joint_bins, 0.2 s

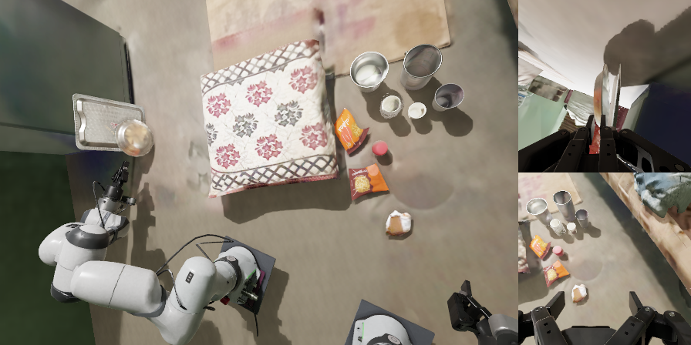R joints -4 -63 -7 -162 -3 126 -10, 349 -333 334, 46 -1 -89, 2 -100 2, 88. L joints 86 56 8 -89 -89 104 -61, 199 955 -15, 93 14 -33, -27 89 -37, 12. Camera 491 -58 961, -11 35 -93, 29 -88 -36

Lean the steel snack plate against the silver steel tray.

128 128 128 128 128 128 128 255 128 112 129 115 131 126 126 36
